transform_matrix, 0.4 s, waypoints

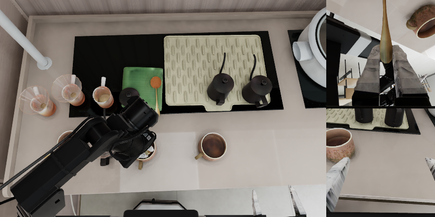R 130 -322 136, 98 7 -17, 7 -100 4, 101. L 238 33 184, -6 -36 -93, 69 -69 22, 16. Camera 154 -1 853, 30 -1 -95, 0 -100 1
right matrix: 0.171 0.074 0.982 0.130 0.048 -0.997 0.066 -0.322 0.984 0.036 -0.174 0.136; gripper: 0.101
left matrix: 0.724 0.687 -0.059 0.238 0.627 -0.692 -0.357 0.033 -0.286 0.222 -0.932 0.184; gripper: 0.016

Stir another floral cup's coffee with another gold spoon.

right matrix: 0.172 0.074 0.982 0.130 0.048 -0.997 0.066 -0.322 0.984 0.036 -0.175 0.136
left matrix: 0.681 0.723 -0.116 0.227 0.640 -0.664 -0.386 0.030 -0.356 0.189 -0.915 0.183; gripper: 0.000
